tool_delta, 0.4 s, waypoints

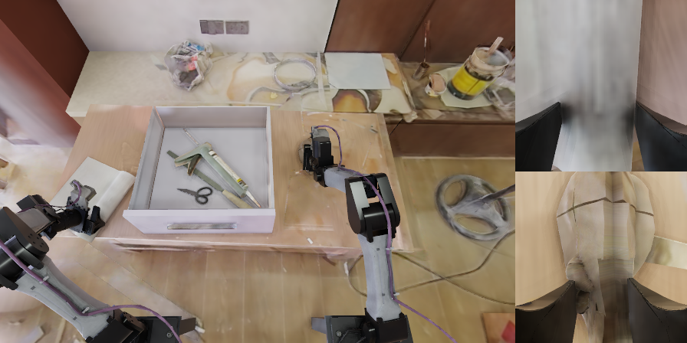R 227 942 526, 1 67 74, 100 -2 0, 41. L -582 955 284, 23 82 53, 92 -2 -38, 66. Camera 977, 1 89 45, 100 -1 0

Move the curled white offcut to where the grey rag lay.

R527499476501501501459 L523492472503502502459
